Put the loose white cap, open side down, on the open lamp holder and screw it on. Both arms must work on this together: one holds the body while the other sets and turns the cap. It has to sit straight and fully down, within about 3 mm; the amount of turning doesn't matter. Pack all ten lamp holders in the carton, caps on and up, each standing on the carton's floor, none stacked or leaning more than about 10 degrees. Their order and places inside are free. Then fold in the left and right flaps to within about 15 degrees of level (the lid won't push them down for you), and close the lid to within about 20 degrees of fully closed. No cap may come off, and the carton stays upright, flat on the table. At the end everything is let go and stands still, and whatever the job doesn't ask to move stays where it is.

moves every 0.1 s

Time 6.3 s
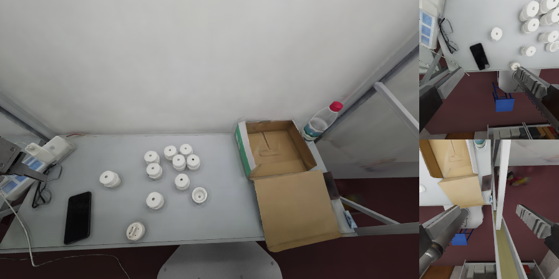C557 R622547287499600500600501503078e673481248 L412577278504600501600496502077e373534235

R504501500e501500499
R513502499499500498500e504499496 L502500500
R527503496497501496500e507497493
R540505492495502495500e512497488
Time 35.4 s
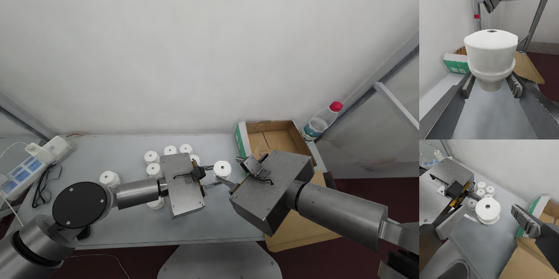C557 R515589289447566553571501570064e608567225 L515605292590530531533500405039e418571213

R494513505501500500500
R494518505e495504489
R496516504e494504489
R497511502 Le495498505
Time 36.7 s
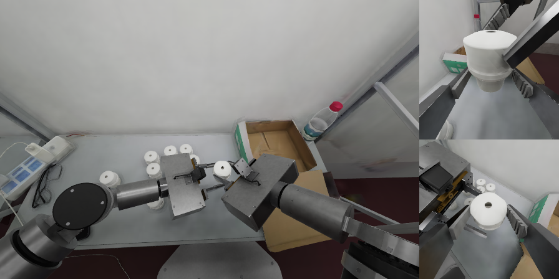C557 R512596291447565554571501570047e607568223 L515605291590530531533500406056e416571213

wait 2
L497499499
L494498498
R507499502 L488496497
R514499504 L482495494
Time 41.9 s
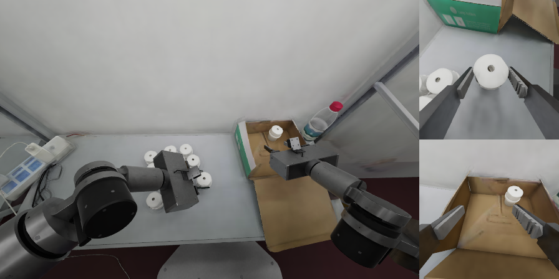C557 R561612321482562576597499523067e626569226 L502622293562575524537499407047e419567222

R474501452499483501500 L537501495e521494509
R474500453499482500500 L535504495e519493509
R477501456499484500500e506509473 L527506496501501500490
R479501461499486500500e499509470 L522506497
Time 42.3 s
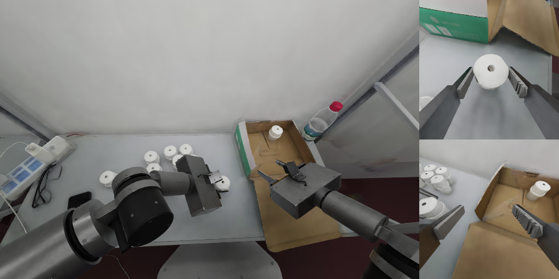C557 R550611300463563569588499548067e632574214 L517624290563575523536499407047e428565225

R485501473498491501500 L514505498
R491500484499495500500 L509502499
R496501492e495503488 L504501499e500497505
R499501498e494503489 Le497498505
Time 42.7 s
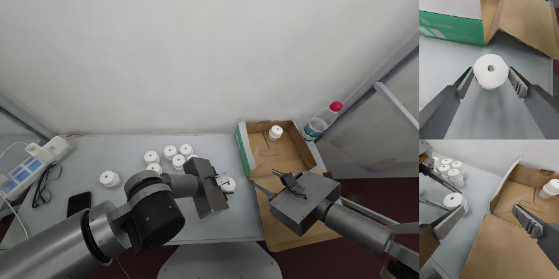C557 R546612291457564564583500556067e632575209 L522626290563575523536499407047e431564226

hold
hold
hold
L500506500500501500490
L500512500
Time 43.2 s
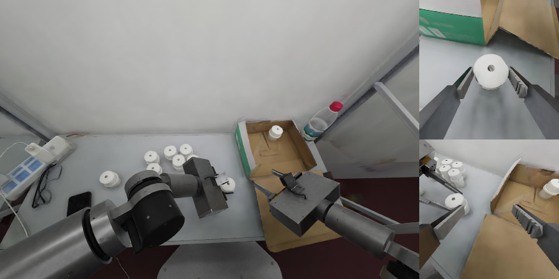C557 R546612291456564564583500556067e631575207 L522628290563575522535499406047e431563226

Re491503487 L500512500
Re488503484 L500510500
L500505500500501500514
L501500500500501500512
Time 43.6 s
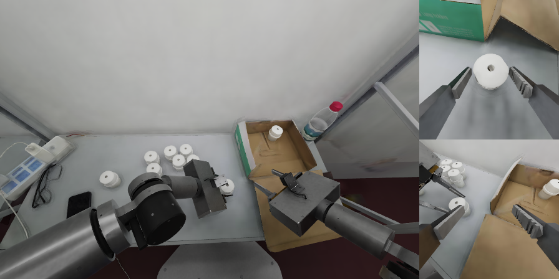C557 R546612292457564564583500556067e628576204 L522631290563575522534499406055e432563227

hold
hold
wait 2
L498495500
L496489499
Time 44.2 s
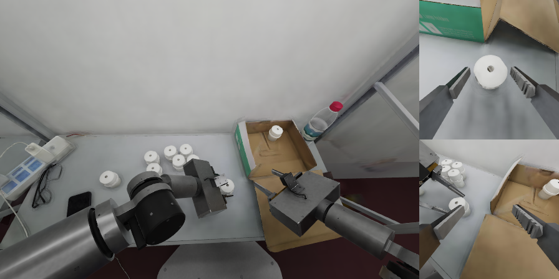C557 R546612292457564564583500556067e628576204 L522630290563575522534499406059e432563227

L488480497
Re496501494 L481474495
Re496501494 L466486494
L453498493500499501500
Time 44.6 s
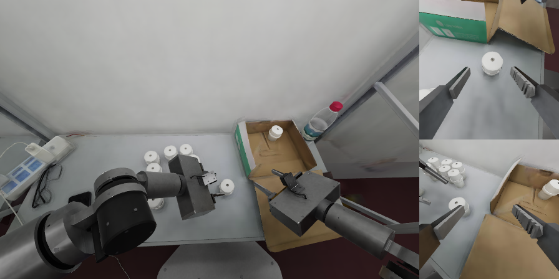C557 R546612292457563564583500556067e627576203 L510621288563574522534499406059e419566224

R497502500500499500500 L447503493
R493503499 L448503493
R484507498499496500500 L448503492500499500500e459502481
R477511497499494500500 L447503492e459500480
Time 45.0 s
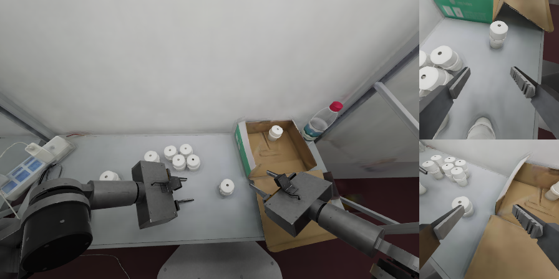C557 R541614291454564562580501559067e625576204 L488622284562575523535499407059e401567216

R470514496500494500500 L448503492499499500500
R464516496499492500500 L448503493500498500500
R468514497499493500500 L454502494
R474511497500494500500 L459502493
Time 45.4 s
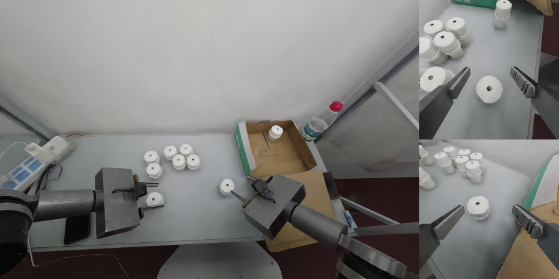C557 R528621289448565556574501568067e619575208 L467622280562575524537500407059e385564209

R482507498500496500500 L472501496
R490504500499498500500 L483501498
R495502500 L493500499
L498501499
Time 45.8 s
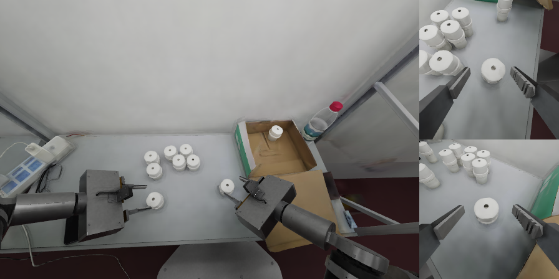C557 R524623288446565554572502570067e616574210 L460623279562575524537499407059e379561207

hold
hold
hold
R496503501 L502503500499499500500
R493506503501500499500 L505506499
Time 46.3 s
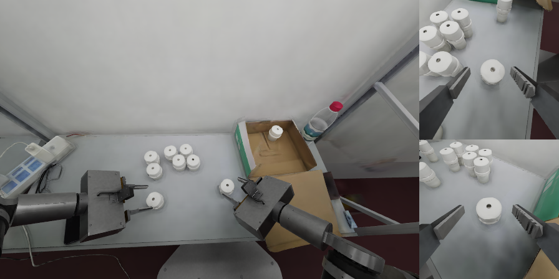C557 R522624288446565553571501570067e615574210 L461623279562575524537499407059e380562206

R493512505 L507513499
R493518505 L507519500
R495515504 L505515500
R497511503 L503510501
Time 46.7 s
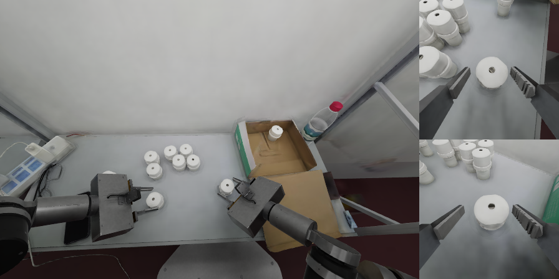C557 R519630289447565554571500570067e611573211 L463630279562575524538499407059e383564206

R499506502500500500470 L502505501500500500476
R500501501500500500470 L501501500500500500476
R500500500500500500490 L500500500500499500489
R500500500500500500490 L500500500500499500490
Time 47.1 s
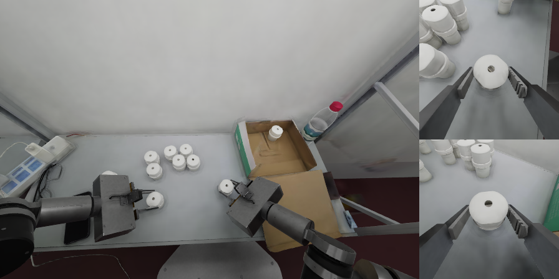C557 R519631290447565554571500570047e610573211 L463631279561575525538499408047e384564206

R500500500500500500490 L500500500500500500490
R500493500 L500493500
R500487500 L500486500
R506473504500503500490 L515481502501501500490
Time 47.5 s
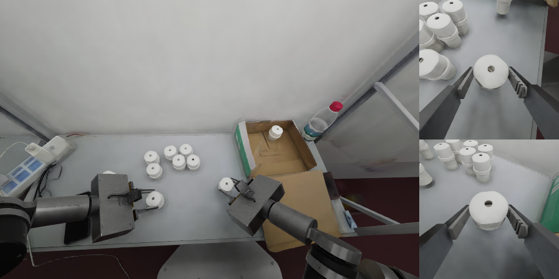C557 R519626291447565555572501569047e611573211 L465627279562575524538499408047e385564207

R512461508499506501490 L530479505
R521453515500510500490 L545487507500502500490
R529449520500514500490 L554497509
R538460528500516500490 L557498509
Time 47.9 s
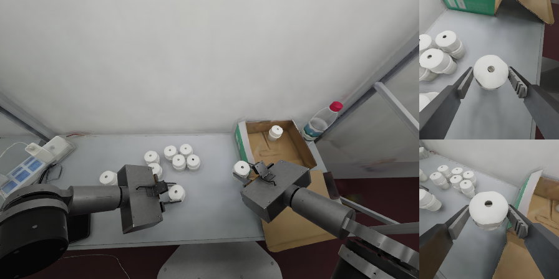C557 R530606298457565562583501556047e612573213 L485623283562575524537499407047e399567214

R546474534500517500490e505496514 L558498509
R551490537501516500490e513497516 L558498509
R554502539501515499490 L557498509500501500490
R546505533500513499490 L553502508
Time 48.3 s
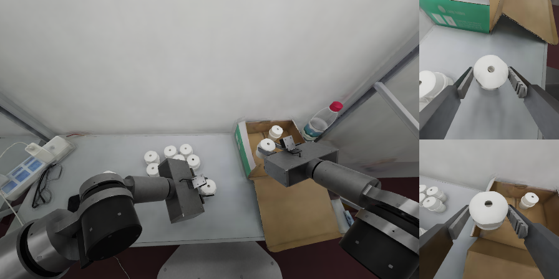C557 R549602313471565570593501537047e615572217 L506623287562575523536499407047e418567221

R538503529500511500490 L549506508500501499490
R526502519500507500490e515495516 L532507505
R516501511500504500490e516495515 L519505503
R508501505 L509503502
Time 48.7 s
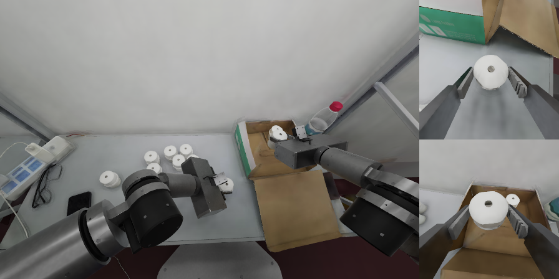C557 R561603323480565573597501525047e619570223 L521627290562575522536498407047e431564225

L502500501
hold
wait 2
R499501506
R498502511 L500501499
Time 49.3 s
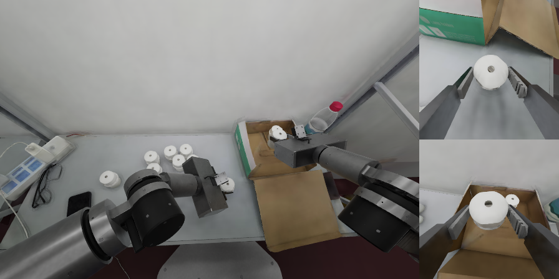C557 R561604325481565573597500525047e619569225 L521626290562575522536498407047e432564226

R496503524 L500502500
R495505535e498482532 L500503500501501500490
R495505540e496476537 L501504499
R496506544 L500505499
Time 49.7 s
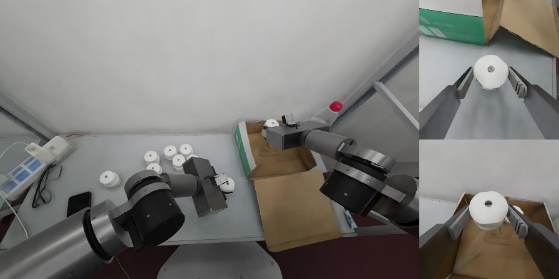C557 R559608340481565573597500525047e617562236 L522627290563574523535499406047e432564226

R497519529 L500505500
R497531513 L500504500e498498504
R498537505e492491509 L500503500e498498504
R499535502e492490510 L500503501
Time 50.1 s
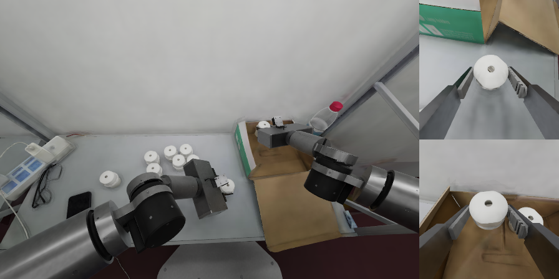C557 R558622346481566573597502524047e612556242 L522629290563575522535499406047e431563226

R501527500 L500503500
R499517500 L500503500
R499512500 L500502500
R499509500 L500501500
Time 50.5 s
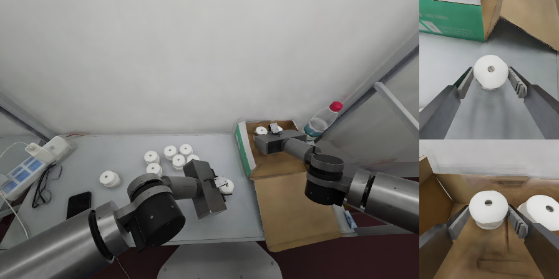C557 R558629346481565573597501524047e609554244 L521631290563575522535499406047e431563226

R499504501500500499514e497493507 L500501500500500500514
R499500501500500499509e500495505 L500501500500500500513
hold
hold
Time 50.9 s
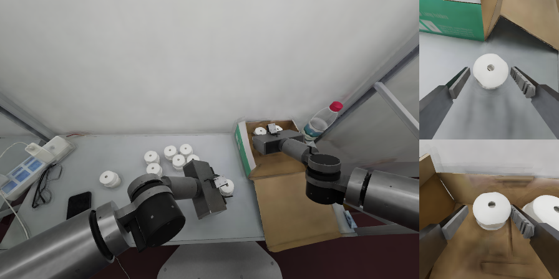C557 R557630346481565573597501525056e607552246 L521631290563575522535499406060e431563226

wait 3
R501493498 L498494499
R501485496 L496488498
R501475487500500501500 L488480499500498501500
R500466481501499501500 L480474499500496501500
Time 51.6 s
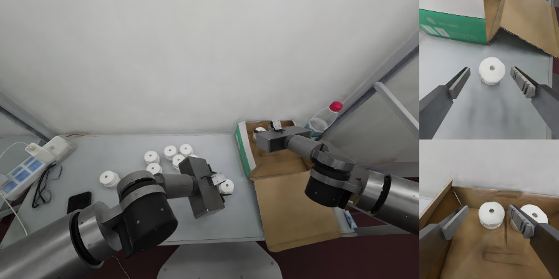C557 R557620343480564574597500526056e615558241 L518623290562575524537499407060e427565224

R491472466502496501511 L464486505500487500500
R481476456504492501511 L451499512500478500500
R472490454500489500500 L447504512500476501500
R463497455498487499500 L448503512501476501500
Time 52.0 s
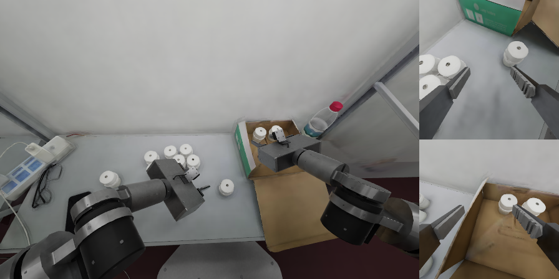C557 R548611324470562572592500539067e622566232 L497621294551575543565500424060e420572211

R461500456498487499500e489513476 L448503512500476500500
R462504456497487499500e484514473 L448502512500476500500e492507474
R463512455497487500500 L448502512500476500500e494505478
R468519455497486499500 L448502512500477501500
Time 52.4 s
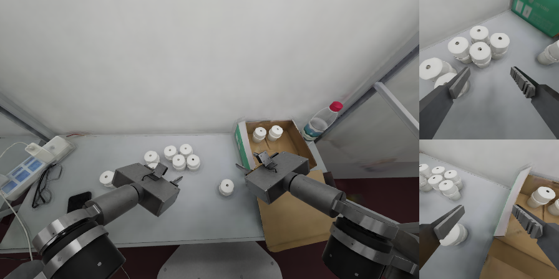C557 R534613307459565564584500555067e619570224 L477622298534574557586500449059e419575200

R472521457497487499500e491510475 L452502511500479501500
R475521461498489499500e487510471 L458501510500481500500
R481515472498493500500 L472501507500487500500e497500497
R489509484499495500500 L484501504500492500500e492500502
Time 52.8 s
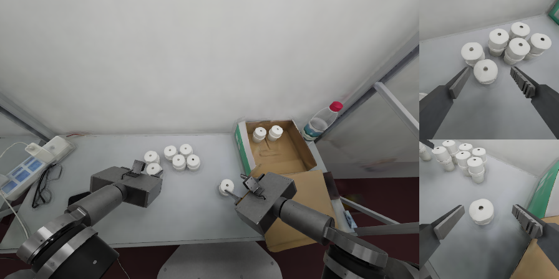C557 R524622290450568553573500568067e617573215 L458622301516574565597499476059e420576195

R495504493e495502491 L492500502500497501500
Re495502492
hold
hold
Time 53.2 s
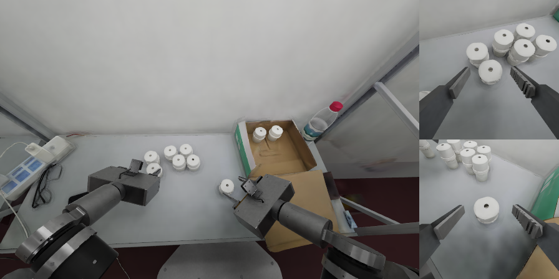C557 R523623288449568552571500570067e616573213 L457622302515575565598500478059e420576196

hold
R497503501 L500504501
R494505503 L500509503500499499500
R493512505 L501514505
R493517506 L502519505
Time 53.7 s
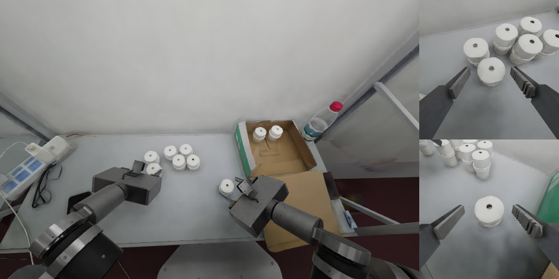C557 R520628289449568552571501570067e613573214 L457627303515575565598500478059e420576196

R495515504 L502515504e493499507
R497510503 L501510503e491499507
R499505501500500501470 L499505502500500500476
R500500500500500501470 L500501500500500500476
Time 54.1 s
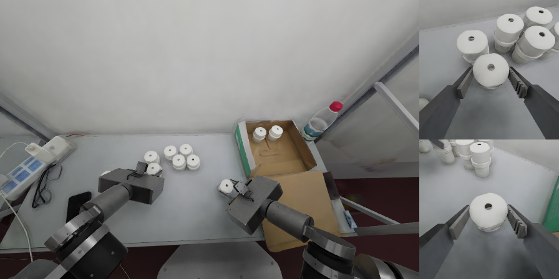C557 R519631290448568552571501570046e611572214 L458631304515575565598499479047e418575198

R500500500500500500491 L500500500500500500489
R500500500500500500491 L500500500500500500489
R500500500500500500491 L500500500500500500489
R500495500 L500493500
R500489500 L500487500
R504477502500503499490 L500473500
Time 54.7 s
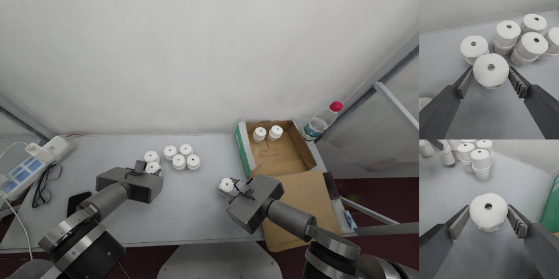C557 R519628290448568552572502569047e611572214 L458628304515575565598499479047e418575198

R508468504500505499490 L500461500500501501490
R517459509500511500490 L512464497501506501490
R525453513500517500490 L525470494500511500490e492496515
R533458517500520500490 L539484490500516500490e491495518
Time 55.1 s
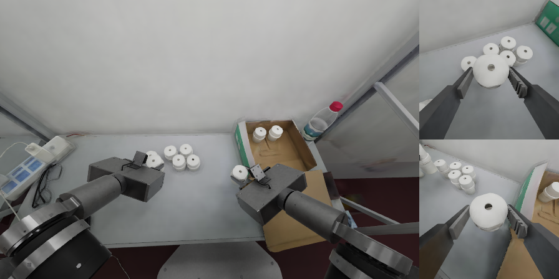C557 R529609296461568562585501553047e609572213 L466612303523574563594500467047e416574204

R539463521500521500490 L550496487500521500490
R546480525500520500490 L554500485500522500490
R551497528500520500490 L553499487500522499490
R554502528501520500490 L553501486500523499490
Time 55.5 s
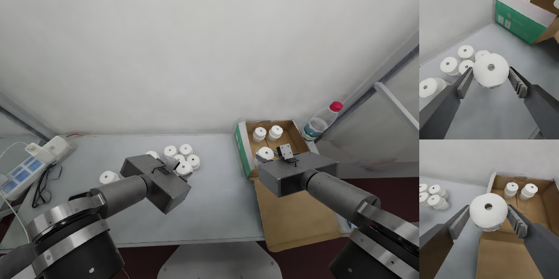C557 R549602308481568571597502524047e607571213 L489612297543575551577499436047e416571213

R554503528501519500490e516498518 L553501486500522500490
R552504528500519499490e519495526 L550512487500522500490e518491520
R552503528500518499490 L548522488500523499490e521490518
R544502523500515500490 L543524489499520499490
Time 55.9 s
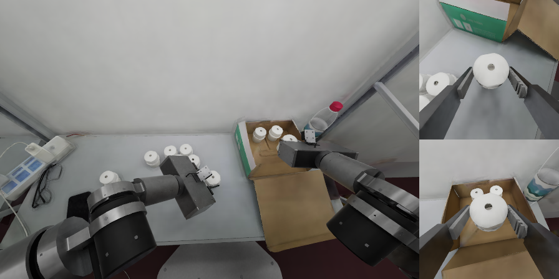C557 R568603319500568573600502498047e611570220 L509619292556575535553500415047e421567221

R535502519500513500490 L538523491500517499490
R523501513500508499490e514493519 L525516494500512500490
R513500508500504499490e518494519 L515508497499507500490
R508500504 L507504499e510500498
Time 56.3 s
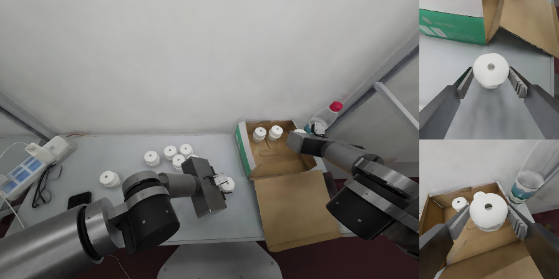C557 R580604326511568573599501484047e615568227 L521626290562575523535499406047e427562229

R502499501 L502499500e506504493
hold
hold
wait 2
R501502504 L500501500
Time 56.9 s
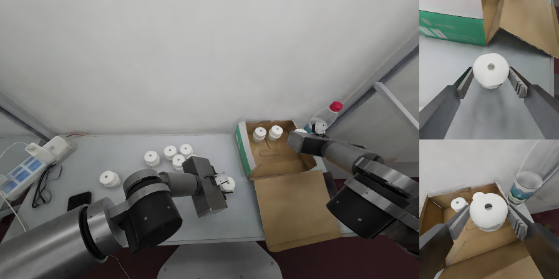C557 R580604327511568573599501484047e616567228 L521626290562575522535499406047e429562228

R502504509 L500502500
R505509520 L500504499
R508514529500500501490e510487524 L500505499
R505525519e510490518 L501505500
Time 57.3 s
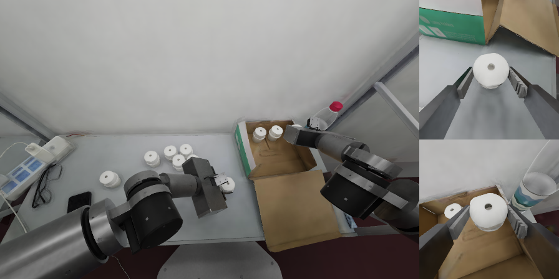C557 R582610335511568572599502484047e617564233 L521628290563575523535499406047e429563228

R503534508 L501506500e505502495
R501536502 L501505500e505503495
R499534501 L501504499
R499526500 L500504500
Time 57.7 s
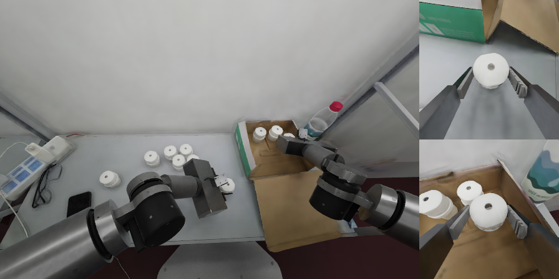C557 R583626336511568572599501484047e617563235 L521630290563575523535499406047e431563227

R500517500 L500504500
R500511501e502496507 L500502500
R500509500e502496507 L500502500
R499505500500500500514 L500501500500500500514
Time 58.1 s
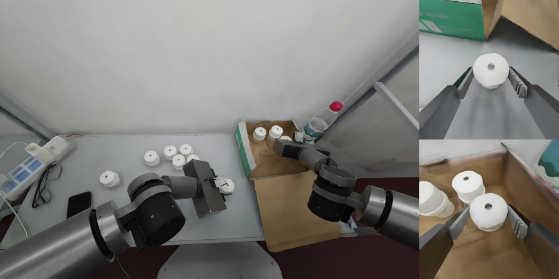C557 R582630336511568573599502484051e616562237 L521631290562575523535499406051e431563227

R500501500500500500510 L501500500500500500512
hold
hold
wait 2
R500493498 L497494499
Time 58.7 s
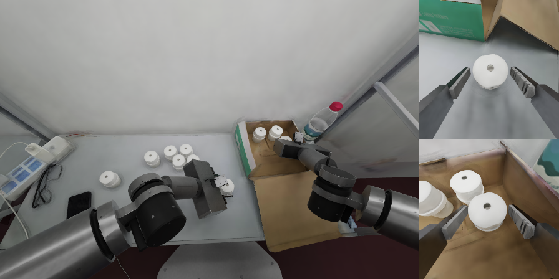C557 R582629336511568573599502484056e617562236 L522630290563575522535499406059e431563227

R499487496 L496488499
R495475492500499500500 L488480500
R492464489500497500500 L480474500
R475468485501490500511 L466486510
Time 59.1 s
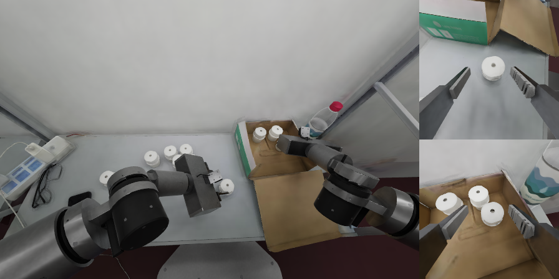C557 R580618333509568573599502487056e620564234 L517622290563574523535499406059e425564226

R458472483501483500511 L455498519500499500500
R452486478500481501500 L451501521
R450497476501482501500 L451501521
R449500475501482500500e487510481 L451501522500499500500
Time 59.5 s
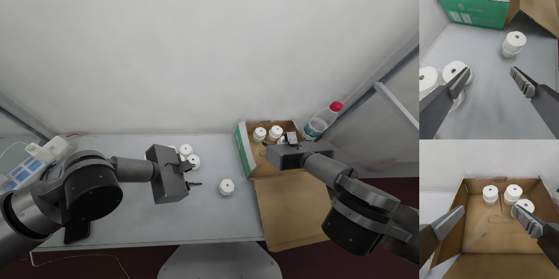C557 R557612322486567573598501518067e621566231 L494622298563575523535499406059e409561229

R448499475501481500500e484510480 L452501522e473491505
R448502471501482502500 L452501522500498500500
R451506468501481501500 L452501522
R459513463501481500500 L452501521
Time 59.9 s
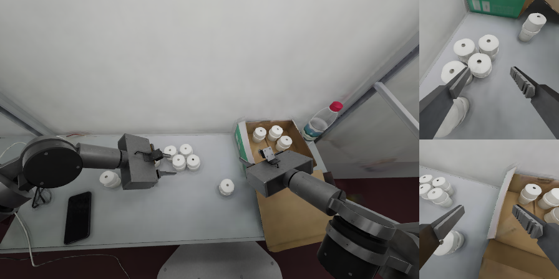C557 R536613308464565567589502546067e618569224 L472622306563574524536499407059e399557231

R466519459501481500500e499512473 L452500522
R472521460500482500500e497512469 L457500520
R474520461499485501500 L462500518500498500500
R483513473500490501500 L474500512
